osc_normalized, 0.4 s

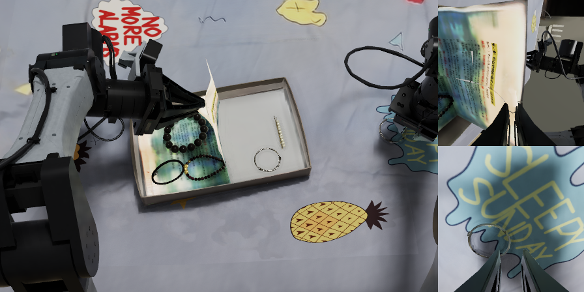R 386 -284 301, 4 1 -100, -56 -82 -3, 23. L 394 79 411, 11 -90 -42, 12 -41 91, 8. Camera 0 18 1122, 41 3 -91, -3 -100 -5

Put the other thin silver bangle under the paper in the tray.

[0.012, 0.010, -0.080, 0.000, 0.000, 0.000, 0.51, 0.000, 0.000, 0.000, 0.000, 0.000, 0.000, 0.94]
